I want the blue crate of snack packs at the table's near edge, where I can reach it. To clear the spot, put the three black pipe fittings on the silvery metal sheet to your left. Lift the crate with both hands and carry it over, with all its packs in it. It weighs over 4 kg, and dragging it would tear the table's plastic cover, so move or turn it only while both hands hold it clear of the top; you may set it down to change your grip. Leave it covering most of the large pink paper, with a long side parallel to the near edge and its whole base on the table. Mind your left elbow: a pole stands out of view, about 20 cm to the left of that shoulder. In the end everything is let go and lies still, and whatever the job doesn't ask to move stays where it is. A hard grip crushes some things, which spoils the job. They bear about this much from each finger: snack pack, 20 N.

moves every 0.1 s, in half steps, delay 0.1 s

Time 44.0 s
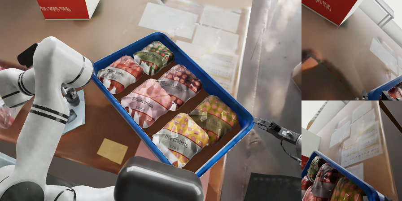C563 R596689331454561565568571482035e608655236 L451687385538565566582444508033e463604325

R497498485495532506500 L499492507485546514500
R495498485496532505500 L502494504486546517500
R495500485496532505500 L503494503486546520500
R492498485496528505500 L503496503487544521500
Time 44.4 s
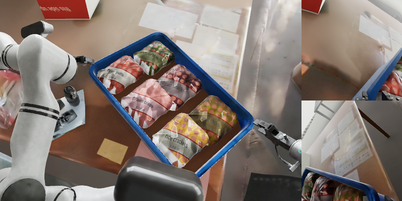C563 R595688328467562571559572464035e604660227 L453686387549575544587452484033e455605327

R490498484496526505500 L503496503489542519500
R489498485496522505500 L504496501490538518500
R489498485496518505500 L502496501492534519500
R488498487497516503500 L500498500494528516500
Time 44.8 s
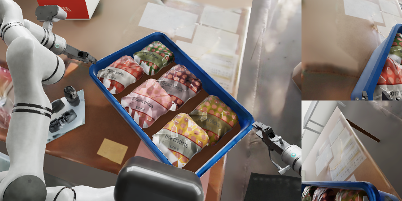C563 R593687326478563574548573452035e601662222 L455684388548585522584462462033e448608329

R488498487497516503500 L498498499495522515500
R494500492499510502500 L496500499498510509500
R498502496 L496500502
L494500500
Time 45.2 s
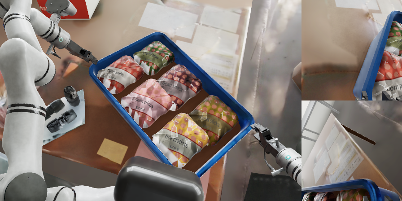C563 R591687324484564575543573447035e599664220 L455684387544589514581467452033e443610329

hold
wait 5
R496510502 L500514500496502502500
R495518503 L501528498495502503500
R492524506 L500538497
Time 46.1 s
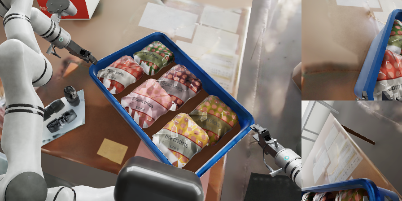C563 R591688324484564575542573447035e597665219 L455686388543589513582468452033e441611329

R492528509 L505542497
R490524512 L512540495
R490518515 L514536493
R490514515502498501494 L517528496498500499492
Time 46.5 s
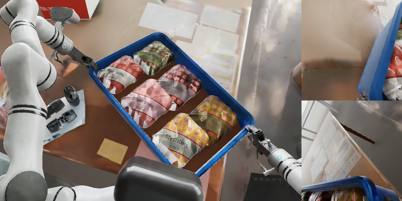C563 R589694325484564575543573446035e594667220 L455693387542590512582468452033e442615329

R491512513502498501494 L514526496498500499491
R495508509499500502495 L510520498500500500494
R498504506 L507516495
R499502504500500500469 L510510495498502499476
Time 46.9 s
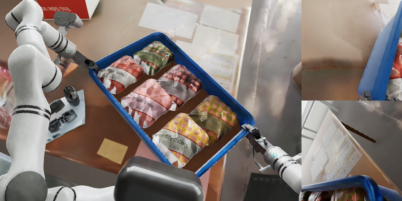C563 R587696328483564575542573447030e593669221 L457697386542590512582468453024e445617330

R497502503500500500470 L505506497498502499476
R501506498498500499478 L504502498500500497482
R501506498498500499477 L506502500500500497482
R501506498498500499477 L506502500498500499482
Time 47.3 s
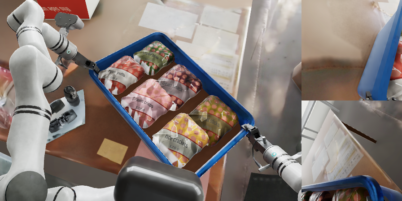C563 R587695328483564575543574447023e593669222 L457698386542590512582468452019e445617330

R501506498 L504502498
R501506498 L504502498
R501506498 L506502500
R501506498 L504502498
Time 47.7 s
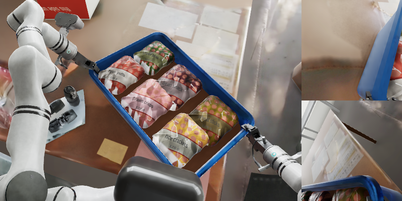C563 R587695328483564575543574447023e593669222 L457698386542590511582468452019e444617330

R501506498 L504502498
R501506498 L504502498
R501506498 L504502498
R501506498 L504502498
R501506498 L504502498
R501506498 L504502498
R500502500 L506500500
R500498503 L504498501
R500490506500500500490 L507492504501500498490
R501482511501502498490 L510488506e513492500
R500480513 L510486506504498498490
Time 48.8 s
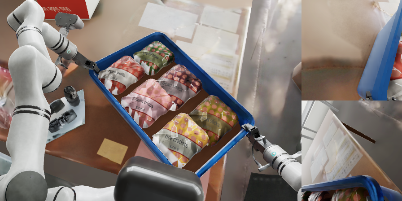C563 R587695328484565574543573446023e594669223 L457698386542590511582468453019e445617330

R500478513505500497490 L512486508
R500478513507500498490 L513486509
R498478514508502499490 L512486508
R498478514508500499490 L511484509504502495490
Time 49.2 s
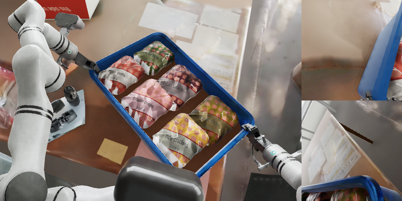C563 R587695328485566574543571445023e594668224 L457698386541590512583469453019e447617330

R500478513508500499490 L509484508504500495490
R500478513507500501490 L509484508504500495490
R501478514507500501490 L508482509
R502478513507500501490 L508482509
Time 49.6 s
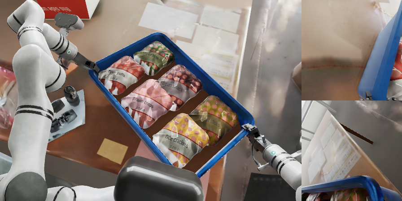C563 R587695328485566574543571445023e594669224 L457698386541590513583469453019e447616329

R504480511507500501490 L506482511
R502486507 L505482510
R503488505 L503482508
R503486505 L503482508
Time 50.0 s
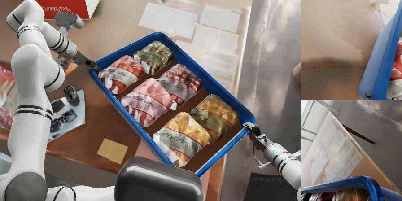C563 R587694329485565575543572446023e595668224 L457697386542590513582469453019e446616329

R503486505 L505480510
R503484505 L505478510
R502482504 L505476507
R502478504 L505474507
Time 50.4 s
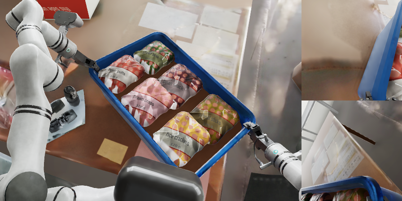C563 R588692329485564575542573446022e595668224 L457696386542590513582468453019e446616329

R502476504 L505472510
R502482507 L505476510
R500488506 L505482510
R502490504 L505484510
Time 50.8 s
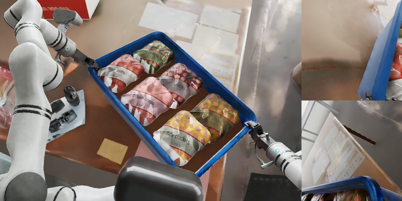C563 R588690329485564575542573446022e596667225 L457694386542590513582468453019e446615329

R502490504 L505484510
R502490504 L505484510
R502492504 L503486508
R502494504 L505488507
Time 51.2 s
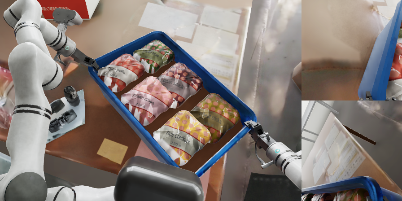C563 R588690329485564575542573446022e596667225 L457694387542590513582468453019e446614329

R502496504 L505492507
R502496501 L505494504
L504498501
hold
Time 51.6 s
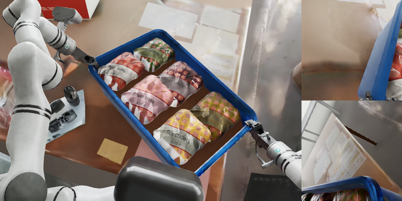C563 R588689329485564576543573447022e597667225 L457692387543589514582468452019e446614329

hold
hold
R502496501 L501496498
R502490501 L500490494
R500486503500496500490 L496486489500498500490
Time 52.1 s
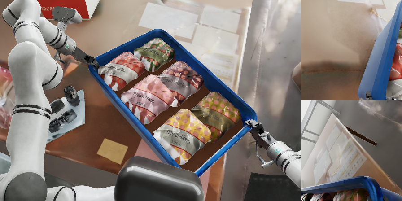C563 R588689330485563576543573447022e597667225 L457692387543589514582468453019e447613329

R497488503 L492486485500496500490
R499490504498494499490 L490488478499494502490
R500490506497492500490 L489488472497494503490
R503490508499490502490 L489488464496494502490
